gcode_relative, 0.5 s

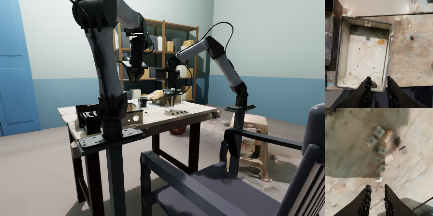R 252 -64 37, 1 -1 -100, 76 66 0, 19. L 203 215 185, 36 -1 -93, -6 -100 -1, 22. Camera -519 575 245, 78 -58 -23, -59 -81 0

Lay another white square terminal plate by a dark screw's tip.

T1 G91 G1 X0.6 Y0.0 Z-10.0 A0.0 B0.0 C2.0 S19.2
T2 G91 G1 X0.0 Y0.0 Z0.0 A0.0 B0.0 C0.0 S20.9
